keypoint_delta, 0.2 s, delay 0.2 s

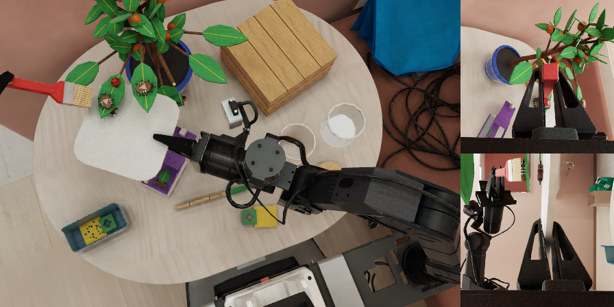R -109 671 171, -95 1 32, 1 100 0, 5. L -327 563 229, 43 31 85, 58 -82 1, 12. Camera 910, 0 98 22, 100 0 0

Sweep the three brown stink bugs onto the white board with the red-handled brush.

R500500500500505500500495500 L501500499494510501508491501
